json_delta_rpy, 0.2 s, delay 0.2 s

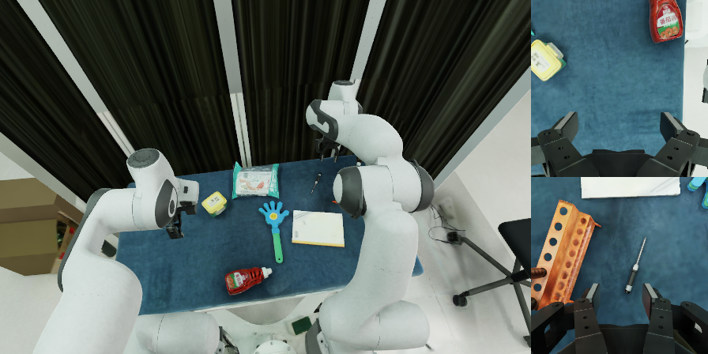R 644 -299 164, -22 5 -97, 19 98 0, 45. L 325 253 299, 0 1 -100, -100 1 0, 85. Camera -88 -3 1115, 57 -2 -82, -7 -100 -2

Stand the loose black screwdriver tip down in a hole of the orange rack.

{"right": {"position": {"x": -0.5, "y": 1.8, "z": -17.9}, "rotation": {"roll": 0.3, "pitch": 0.6, "yaw": -2.3}}}
